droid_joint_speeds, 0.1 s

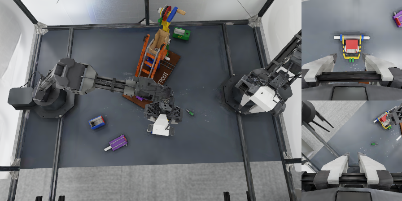R joints 46 -48 33 -1 74 2, -144 -325 301, -36 35 -87, 69 72 0, 19. L joints -10 38 -31 -12 82 91, -137 -57 112, -24 2 -97, 17 99 -2, 61. Camera -319 -13 968, 30 1 -95, -2 -100 -1

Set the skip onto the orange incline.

[0.00, 0.00, 0.00, 0.00, 0.00, 0.00, 0.70, 0.00, 0.00, 0.10, -0.02, -0.10, 0.01, 0.01]
